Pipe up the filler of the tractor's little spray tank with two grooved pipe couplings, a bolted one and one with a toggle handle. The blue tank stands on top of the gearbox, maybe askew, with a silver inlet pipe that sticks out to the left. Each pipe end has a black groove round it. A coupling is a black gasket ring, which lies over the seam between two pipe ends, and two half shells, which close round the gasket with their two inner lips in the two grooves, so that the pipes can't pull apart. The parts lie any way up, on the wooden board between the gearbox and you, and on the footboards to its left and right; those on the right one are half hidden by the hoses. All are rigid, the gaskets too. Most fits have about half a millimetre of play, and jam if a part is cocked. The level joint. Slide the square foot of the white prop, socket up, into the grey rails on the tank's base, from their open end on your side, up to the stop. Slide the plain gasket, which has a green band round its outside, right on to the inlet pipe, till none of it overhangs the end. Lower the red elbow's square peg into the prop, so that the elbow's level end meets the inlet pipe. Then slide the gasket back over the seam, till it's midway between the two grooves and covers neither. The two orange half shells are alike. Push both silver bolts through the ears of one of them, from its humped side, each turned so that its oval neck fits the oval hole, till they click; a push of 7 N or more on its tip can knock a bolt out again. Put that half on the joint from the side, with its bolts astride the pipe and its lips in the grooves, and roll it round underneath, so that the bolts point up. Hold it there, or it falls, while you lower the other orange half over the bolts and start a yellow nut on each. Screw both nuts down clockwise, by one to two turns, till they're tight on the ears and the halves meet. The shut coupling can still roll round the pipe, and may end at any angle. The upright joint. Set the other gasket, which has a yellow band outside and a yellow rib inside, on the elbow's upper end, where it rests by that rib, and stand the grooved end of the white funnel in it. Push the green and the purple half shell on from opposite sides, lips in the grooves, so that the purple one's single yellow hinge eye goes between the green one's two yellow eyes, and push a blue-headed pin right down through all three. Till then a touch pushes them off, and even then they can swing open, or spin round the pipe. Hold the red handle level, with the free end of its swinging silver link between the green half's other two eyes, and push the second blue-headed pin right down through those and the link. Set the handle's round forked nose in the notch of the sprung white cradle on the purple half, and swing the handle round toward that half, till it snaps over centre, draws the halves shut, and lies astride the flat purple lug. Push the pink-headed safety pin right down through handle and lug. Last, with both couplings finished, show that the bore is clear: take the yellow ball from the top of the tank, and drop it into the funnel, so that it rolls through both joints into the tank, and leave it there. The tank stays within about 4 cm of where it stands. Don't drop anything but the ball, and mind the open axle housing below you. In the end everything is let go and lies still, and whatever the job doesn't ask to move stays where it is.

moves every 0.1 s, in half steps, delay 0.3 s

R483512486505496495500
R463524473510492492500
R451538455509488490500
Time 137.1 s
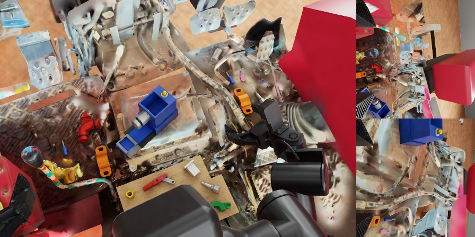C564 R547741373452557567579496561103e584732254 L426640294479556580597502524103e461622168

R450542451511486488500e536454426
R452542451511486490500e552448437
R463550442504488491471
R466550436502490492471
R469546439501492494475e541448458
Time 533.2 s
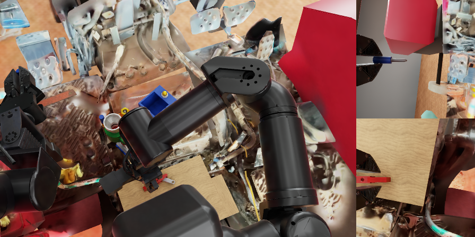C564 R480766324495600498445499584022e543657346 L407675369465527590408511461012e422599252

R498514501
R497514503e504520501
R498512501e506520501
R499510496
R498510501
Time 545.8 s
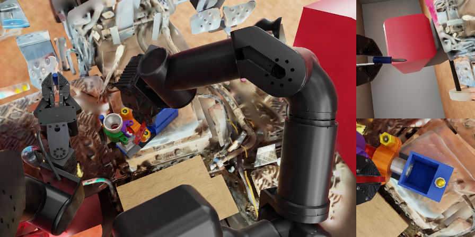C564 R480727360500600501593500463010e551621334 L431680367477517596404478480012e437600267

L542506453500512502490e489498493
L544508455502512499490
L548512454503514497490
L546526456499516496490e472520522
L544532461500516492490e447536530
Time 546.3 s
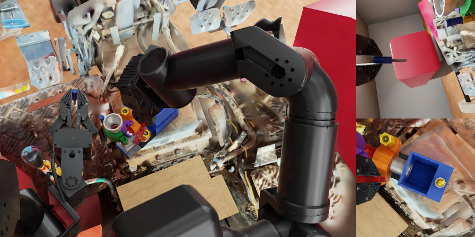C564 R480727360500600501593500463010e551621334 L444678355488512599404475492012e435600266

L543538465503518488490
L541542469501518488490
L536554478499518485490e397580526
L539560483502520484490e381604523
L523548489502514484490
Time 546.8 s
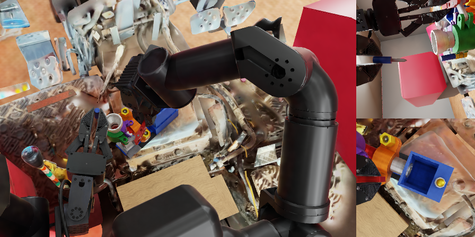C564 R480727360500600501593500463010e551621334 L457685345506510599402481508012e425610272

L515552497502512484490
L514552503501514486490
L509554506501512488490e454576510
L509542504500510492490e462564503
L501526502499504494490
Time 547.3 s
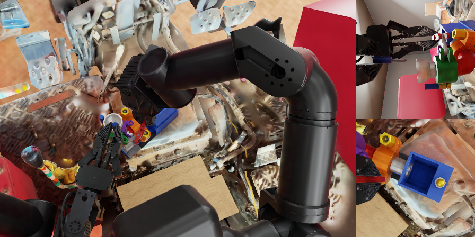C564 R480727360500600501593500463010e551621334 L465696342523505597403493524012e407628277

L500518502501504496490
L501520506501506496490
L498520508501504496490
L499520506501504496490
L501518504
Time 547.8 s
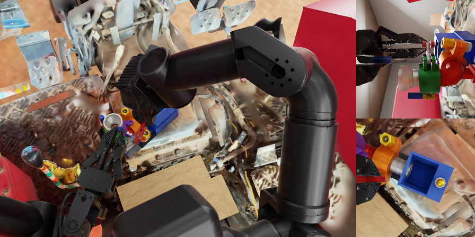C564 R480727360500600501593500463010e551621334 L466703343530503595405497530012e401639279

L499516504500504498490
L501514504501506496490
L499512504
L498510501
hold
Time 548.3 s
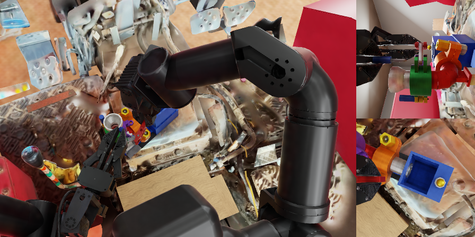C564 R480727360500600501593500463010e551621334 L466706345534500594406500534012e399644279

hold
hold
L500504500498500500490
L500508500
L500510500496500501490
L500510500
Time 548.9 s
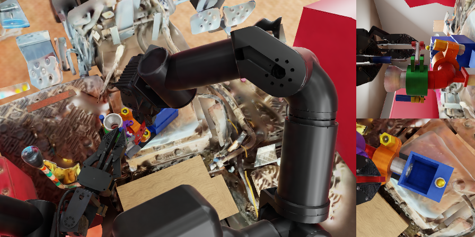C564 R480727360500600501593500463010e551621334 L466707345534501594406501534012e399646280

L502508499
L502508499
L500508500
L500506500
L500506500
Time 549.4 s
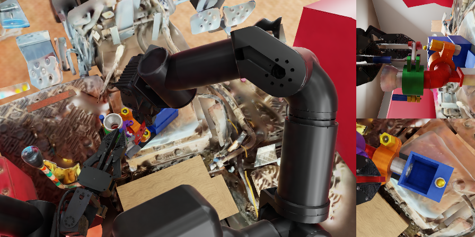C564 R480727360500600501593500463010e551621334 L466709345534503594406501534012e399646280

L500506502
L500506502
L500506502
L500508500
L500510500
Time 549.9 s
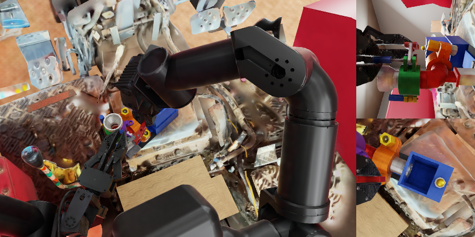C564 R480727360500600501593500463010e551621334 L466711345534503594406501534012e399648281

L500512502
L500512502
L500512500
L500510500
L500510500
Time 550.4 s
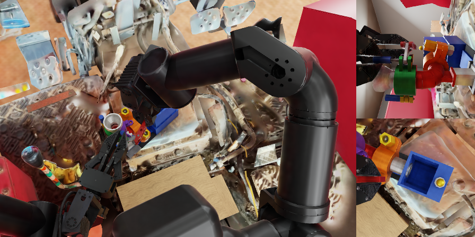C564 R480727360500600501593500463010e551621334 L466713345534503594406501534012e399650281

L500510500
L500512500
L500512502
L500508502
hold
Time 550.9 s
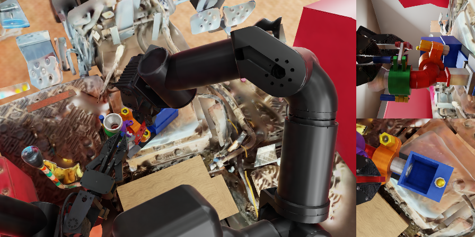C564 R480727360500600501593500463010e551621334 L466716345534503594406501534012e399652281

hold
L500500500
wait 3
L500500500500500500514
L500500500500500500510
L500500500500500500507
hold
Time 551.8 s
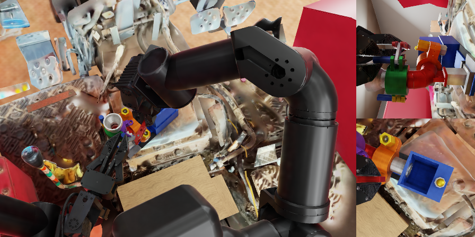C564 R480727360500600501593500463010e551621334 L466716345534503594406501534013e399654282

hold
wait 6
L499488498
L499478496
L498464493
L496456493
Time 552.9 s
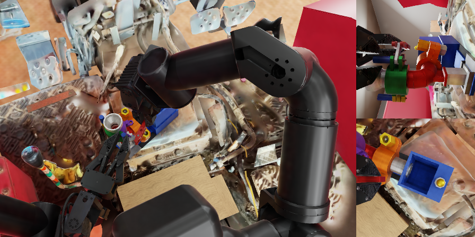C564 R480727360500600501593500463010e551621334 L466716345534503594406501534021e399652281

L496450493
L496450493
L490460498490498508500
L483468502477496517500
L471470507474496523500e580352468
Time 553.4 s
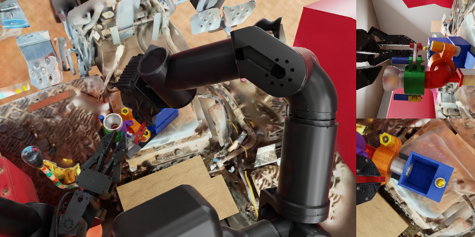C564 R480727360500600501593500463010e551621334 L465706343534503594406501534021e402639278

L455476514474496524500e589354445
L439484516472494514500
L431492512474492506500
L449494506483494504500e494450412
L459488500483494494500e467468399
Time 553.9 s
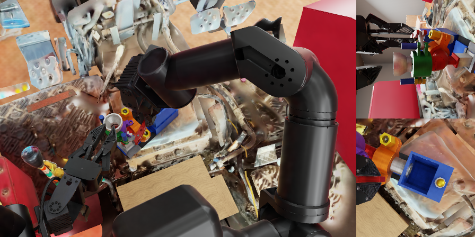C564 R480727360500600501593500463010e551621334 L456703346527532591404498529021e414614269

L452492501477490484500
L453484499476490482500
L459480498476490482500
L461472499478490482500
L464470497478490482500e511484445
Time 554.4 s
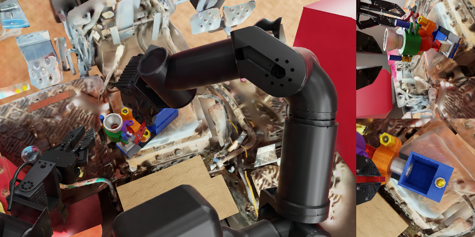C564 R480727360500600501593500463010e551621334 L443707344524553582403512521021e415602250

L477474503488494491500
L477472503488492491500
L469476491477488484500
L466464498480490487500
L468466503483492492500
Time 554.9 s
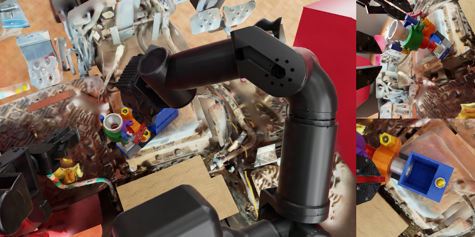C564 R480727360500600501593500463010e551621334 L435704341526565571405530508021e418598238

L483480504493496496500
L492488506e497502495
hold
hold
hold
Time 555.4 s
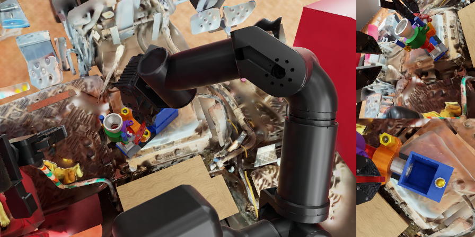C564 R480727360500600501593500463010e551620334 L430699341527571565407537499021e420596236

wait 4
R504500499502512500491
R511500498502524500491
R510500494500516498491
R506498493500514498491
R506500491500518500491
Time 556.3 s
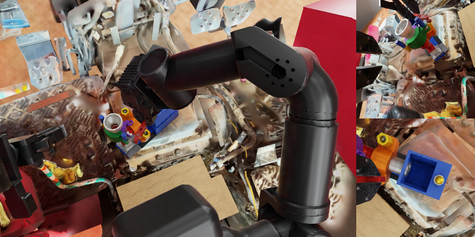C564 R481727360500600502589501454010e551620334 L430699341527571565407537499021e420597236

R506500491500518500491e505504503
R506500491500518500491e505506505
R505502487498520500491
R507502487500520500491
R507502489500520500491
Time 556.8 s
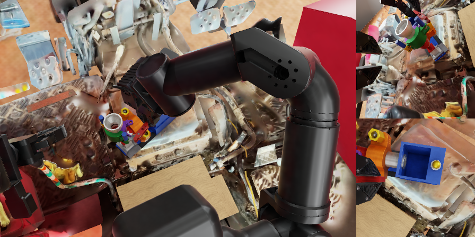C564 R483726359501600502580501440010e551619333 L430699341527571565407537499021e420597236

R507500487500522500491
R505500489500522500491
R505500487500520500491
R502500490500512500491
R503500488500514500491e500510508
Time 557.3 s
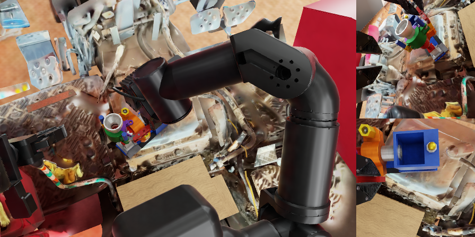C564 R485727357501600501566501425010e551619333 L430699341527571565407537499021e420597236

R505502487500522500491e500512508
R504504483498522500491
R503502486500520500491
R500500492500516500491
R500500490500516500491
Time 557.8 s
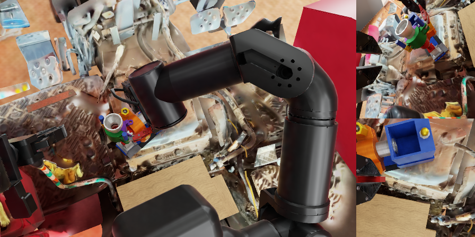C564 R487727354501600501551500414010e550620334 L430699341527571565407537499021e420597236

R501500488500520500491
R500500490500516500491
R500500492500516502491e498514508
R500500490500520502491e498516510
R499502487498518501491
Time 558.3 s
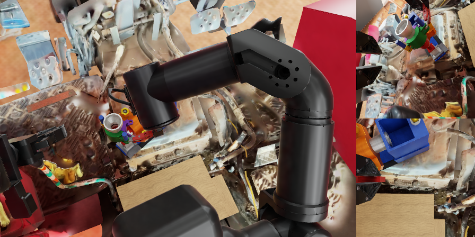C564 R488727352502600501536501407010e549621334 L430699341527571565407537499021e420597236

R498500489500518500491
R501500488500520500491
R498500489500516500491
R498500491500518500491
R498500489500520500491
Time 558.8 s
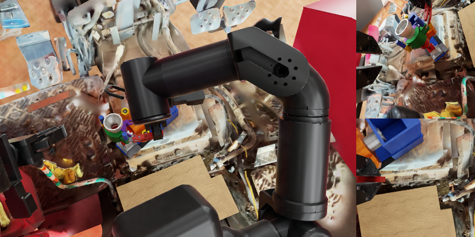C564 R488727349501600501519501402010e548623335 L430699341527571565407537499021e420597236

R500500492500518500491
R501500494500518500491
R500500492500520500491
R499500494502520500491
R499500496502520499491
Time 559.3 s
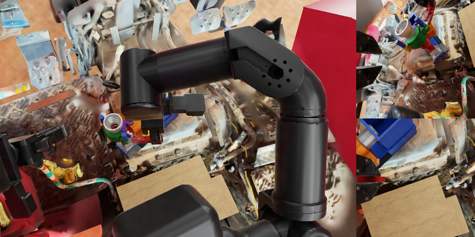C564 R488727346501600500502500400010e546622334 L430699341527571565407537499021e420597236

R499498494502520499491
R499498496502518500491
R499500496502518500491e502500500
R498500491500520500491e501502502
R498502489498518500491
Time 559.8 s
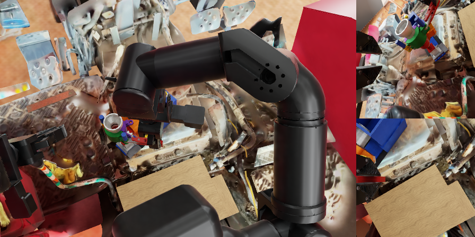C564 R488727343501600500484500401010e544619332 L430699341527571565407537499021e420597236

R499502494500520500491
R498500493502522500491
R500500498502512499491e505506505
Re505512512
R497502495
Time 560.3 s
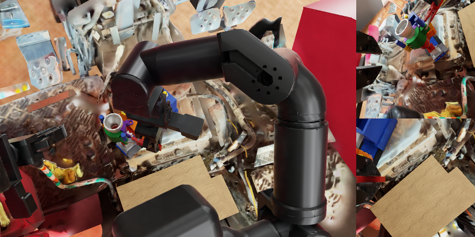C564 R487727341501600500465500406010e544618331 L430699341527571565407537499021e420597236

R499502496
hold
R498500493498510501491
R495500488500520502491
R498500491502526499491
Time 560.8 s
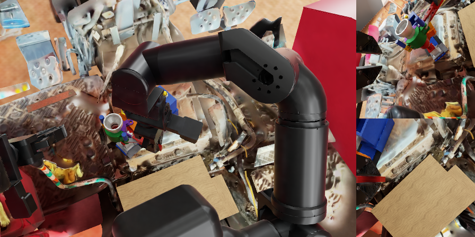C564 R488727341502600501464501407010e545618331 L430699341527571565407537499021e420597236

R498500491500528498491e506498499
R500502498500520498491e514510510
R498504493500522500491
R492502490500528500491
R497500497500526500491e512502503
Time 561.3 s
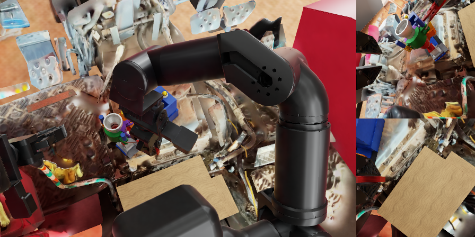C564 R486726339501600500445501416010e545617331 L430699341527571565407537499021e420597236

R498500500502524500491e518510511
R493502494500526500491
R492502492498524500491
R499502504500506498491e509514513
R506502510500488498491e512524519
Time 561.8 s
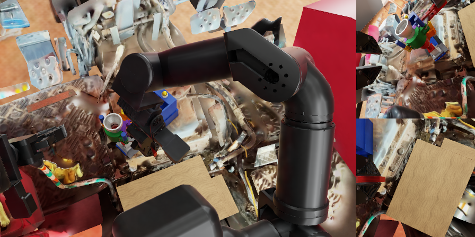C564 R484726337500600499426500432010e548618332 L430699341527571565407537499021e420597236

R501502504498488501491
R501500506500488502491
R502500509500484502491
R501500506500488502491e506522516
R501500506500490500491e506524516
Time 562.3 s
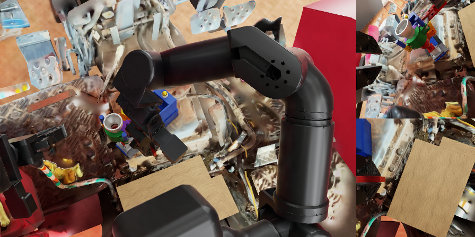C564 R485727339501600500429501429010e549621334 L430699341527571565407537499021e420597236

R500502508498486500491
R500502508498488500491
R498502508500488502491
R500500508500484500491
R499500506500488500491
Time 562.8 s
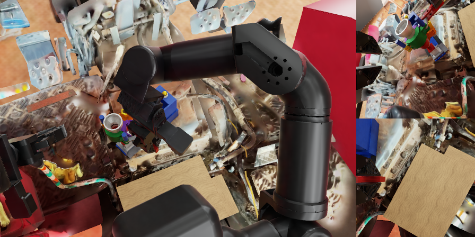C564 R485727341501600500438501422010e550625337 L430699341527571565407537499021e420597236

R496500507500488502491e499520512
R500500508498484500491e499526514
R498500508498488500491
R498502508500488502491
R500502508500484502491
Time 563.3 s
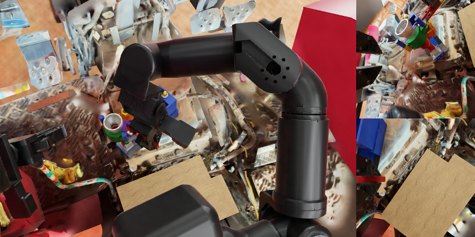C564 R486726343502600500449501414010e549628338 L430699341527571565407537499021e420597236

R499500506500488500491
R499500506500486500491
R500500508500478500491
R498500508498476501491
R498500508498478501491
